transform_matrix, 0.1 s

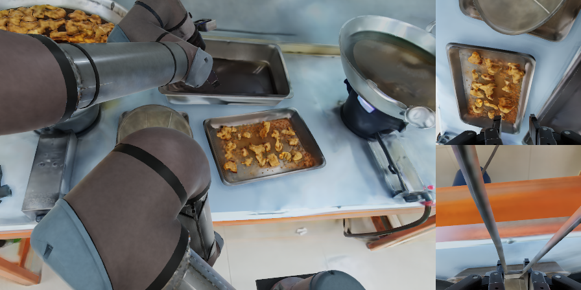R 313 34 32, 83 -3 -56, 8 100 6, 26. L 606 -151 261, -2 -56 -83, 95 24 -19, 38. Camera -9 6 829, 55 -21 -81, -12 -98 17
right matrix: -0.551 0.077 0.831 0.313 0.092 0.995 -0.031 0.034 -0.830 0.060 -0.555 0.032; gripper: 0.026
left matrix: -0.305 0.952 -0.017 0.606 0.789 0.242 -0.564 -0.151 -0.533 -0.186 -0.825 0.261; gripper: 0.038

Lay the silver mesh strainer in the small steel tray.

right matrix: -0.549 0.077 0.832 0.314 0.094 0.995 -0.030 0.034 -0.831 0.062 -0.553 0.028; gripper: 0.000
left matrix: -0.306 0.952 -0.017 0.606 0.789 0.244 -0.564 -0.151 -0.532 -0.186 -0.826 0.261
